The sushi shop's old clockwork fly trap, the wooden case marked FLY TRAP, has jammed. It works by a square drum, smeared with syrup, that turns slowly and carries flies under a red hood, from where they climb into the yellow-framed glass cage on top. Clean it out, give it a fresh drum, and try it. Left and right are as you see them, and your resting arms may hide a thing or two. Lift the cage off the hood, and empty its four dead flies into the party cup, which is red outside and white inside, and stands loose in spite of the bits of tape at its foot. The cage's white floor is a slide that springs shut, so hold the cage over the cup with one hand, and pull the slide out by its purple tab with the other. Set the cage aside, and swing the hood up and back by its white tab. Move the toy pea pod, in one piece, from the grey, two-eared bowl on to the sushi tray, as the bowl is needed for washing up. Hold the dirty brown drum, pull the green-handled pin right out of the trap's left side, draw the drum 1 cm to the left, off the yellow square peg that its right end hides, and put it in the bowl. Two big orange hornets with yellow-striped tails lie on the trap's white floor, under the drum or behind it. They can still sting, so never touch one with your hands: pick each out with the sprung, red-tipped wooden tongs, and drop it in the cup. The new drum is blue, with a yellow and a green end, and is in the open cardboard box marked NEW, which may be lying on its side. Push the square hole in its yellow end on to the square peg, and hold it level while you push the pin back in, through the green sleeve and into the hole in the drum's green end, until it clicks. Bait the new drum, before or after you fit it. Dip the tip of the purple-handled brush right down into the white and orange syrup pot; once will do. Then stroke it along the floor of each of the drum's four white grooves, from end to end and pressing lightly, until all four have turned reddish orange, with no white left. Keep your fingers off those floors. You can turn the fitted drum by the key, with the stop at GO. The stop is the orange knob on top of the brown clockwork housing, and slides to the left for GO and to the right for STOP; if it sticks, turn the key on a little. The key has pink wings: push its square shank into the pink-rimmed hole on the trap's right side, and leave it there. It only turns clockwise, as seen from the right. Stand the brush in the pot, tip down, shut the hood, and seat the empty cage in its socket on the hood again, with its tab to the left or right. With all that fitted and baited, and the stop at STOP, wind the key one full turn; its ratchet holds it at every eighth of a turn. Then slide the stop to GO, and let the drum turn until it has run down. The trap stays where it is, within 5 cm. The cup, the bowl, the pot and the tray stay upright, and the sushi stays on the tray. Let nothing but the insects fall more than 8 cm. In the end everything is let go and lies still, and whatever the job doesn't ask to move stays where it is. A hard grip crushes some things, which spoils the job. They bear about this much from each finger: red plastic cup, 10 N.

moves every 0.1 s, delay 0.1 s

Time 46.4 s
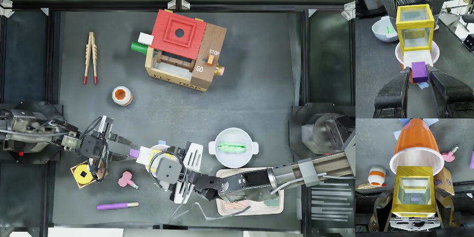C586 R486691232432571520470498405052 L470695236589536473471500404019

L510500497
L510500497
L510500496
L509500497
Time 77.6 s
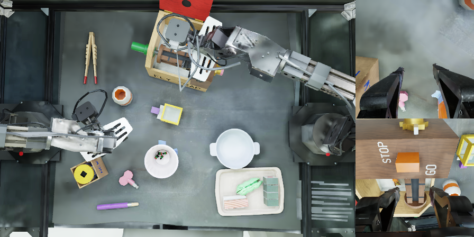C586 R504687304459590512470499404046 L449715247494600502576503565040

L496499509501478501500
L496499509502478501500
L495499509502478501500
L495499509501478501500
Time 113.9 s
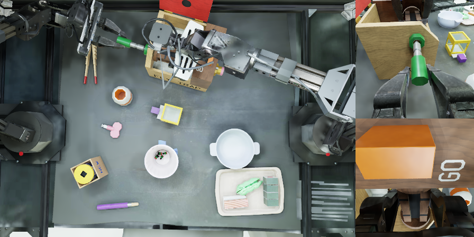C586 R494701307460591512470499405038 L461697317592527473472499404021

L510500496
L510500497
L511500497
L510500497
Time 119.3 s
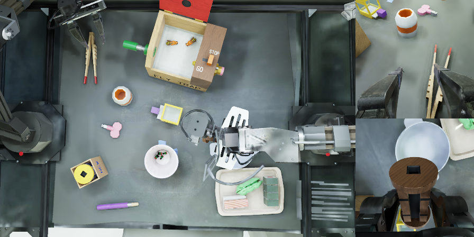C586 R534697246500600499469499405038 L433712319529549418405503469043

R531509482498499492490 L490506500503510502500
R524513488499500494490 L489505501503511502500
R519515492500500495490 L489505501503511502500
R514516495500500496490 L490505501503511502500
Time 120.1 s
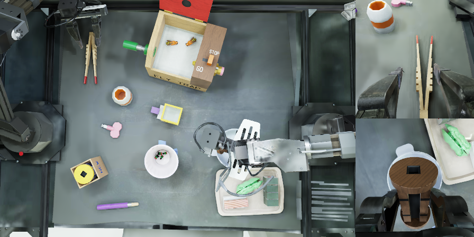C586 R543703239507600496470498405038 L428715319510554416401501489043

R507507500500500497490 L492503501503508501500
R506506500 L490505501503509502500
R506505500 L491504500502509502500
R506506500501499497490 L493503501502506501500
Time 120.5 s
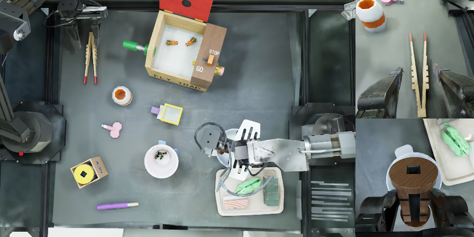C586 R544703239507600496469498405038 L425717319501556417400500498043

R505505501 L496501501501503501500
R503503500 L497500501
R502502501 L497500501
L498499501
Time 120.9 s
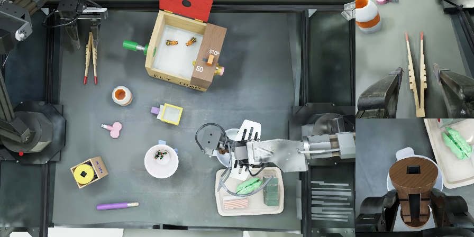C586 R545704239509600496470499405038 L425717319499556417400499500043

L498499500
hold
hold
hold
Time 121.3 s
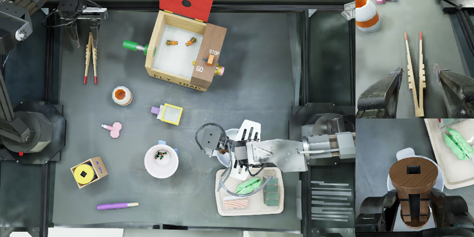C586 R545704239509600497470499405038 L424717320499556417400499501043

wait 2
R505506497 L501506496
R510513496 L501513493
R509519495 L502518490
R504520497 L502521489
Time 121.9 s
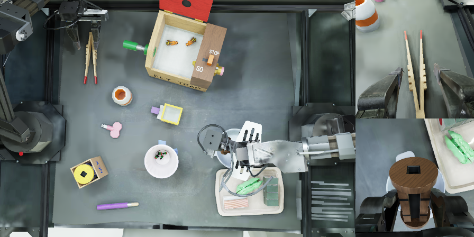C586 R547708238510599497470500404038 L424719318499556417400499501043

R501513499 L501515491
R500513500 L501515491
R500514500 L501516491
R500514500 L501517492
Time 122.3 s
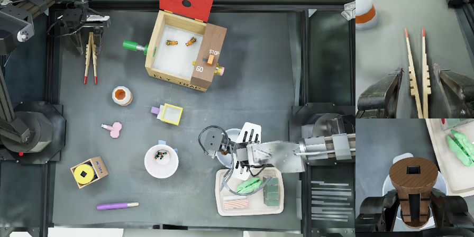C586 R548713238509600497471500404038 L425724316499557418400499501043

R501510500 L500513493
R500508500 L500508495
R500508500 L499505497
R500509500 L499504497
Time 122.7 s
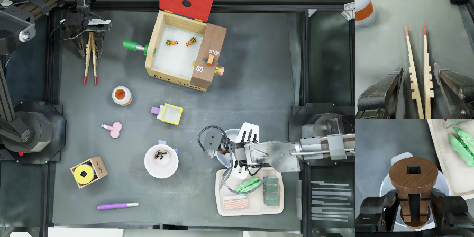C586 R548716238509600497470500404038 L425726315498557418400499501043

R501510500 L499504497
R501510500 L500504498
R500507500 L500503498
R500503499 L500502499
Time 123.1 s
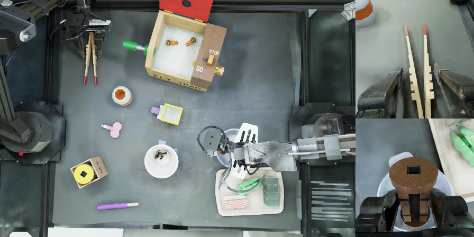C586 R548719238509600497470500405038 L425727314498557418400499501043

hold
hold
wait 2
R501501500500501500527 L500500500500500500480
R501501500500501500527 L500500500501500500480
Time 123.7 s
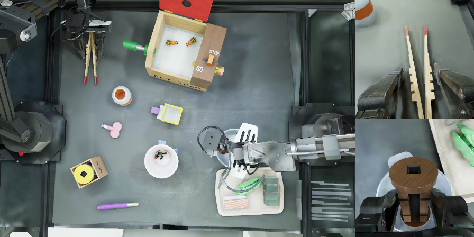C586 R547720238509600497470500405041 L425727314499556417400499501040

R500500500500500500521 L499500500500500500488
hold
hold
hold
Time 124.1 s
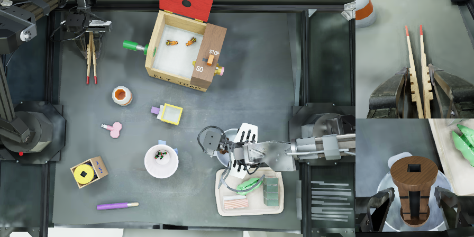C586 R548720238509600497470500405064 L425727314499556417400499501027

L500500500500500500507
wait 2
R499488501
R498475501
R495462501500500503500 L500487500
R492455501500500506500 L500474500
R494459504503501512500 L503459501505497504500
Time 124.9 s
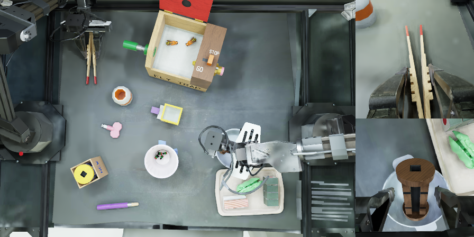C586 R548712238510599497470500404064 L425726314498556417400499501027

R496463506505501517500 L508450502510494508500
R499471506506501521500 L512452502513491511500
R502477506506500522500 L513457500514490512500
R503480507507500523500 L513462500515489512500
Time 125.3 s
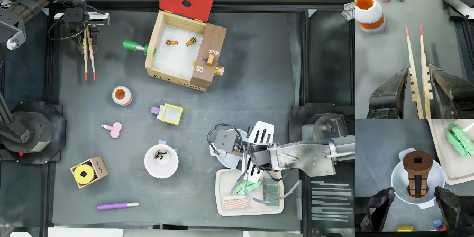C586 R548700240488599503468499405064 L428711314498565424402485490027

R503481507507500523500 L512465502515488512500
R503482507507500523500 L513467502514487511500
R503482507507500522500 L513468503514486510500
R502483507507499520500 L515468504515485509500
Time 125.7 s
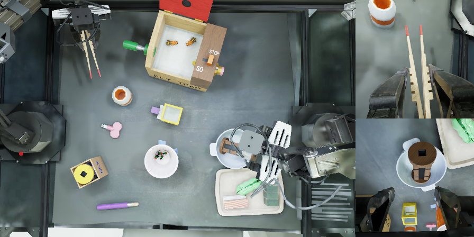C586 R549694242465593511467498406064 L431703314497575434407473475027

R502484506507499518500 L515467504515485508500
R500491504505499512500 L515468504514484508500
R499497502503499505500 L516468504514483507500
R498499502 L516469504514482506500
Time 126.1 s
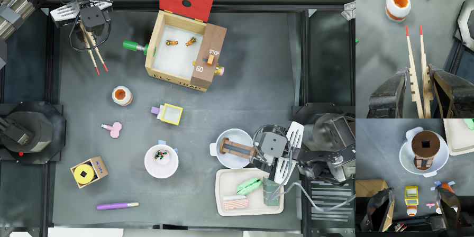C586 R551689243449584516467498406064 L435694315497584445419466453027

R498500502 L516469505514482505500
R498500501 L515469504513482504500
R498500502 L516470504512481503500
L516471504511481503500
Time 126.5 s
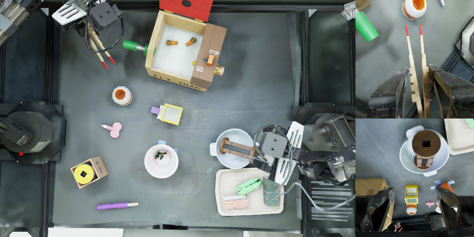C586 R550689244448584516468498405064 L440685315500591459438468429027

L516471504511480502500
L516471504511480501500
L516471504511480501500
L516472504510479500500
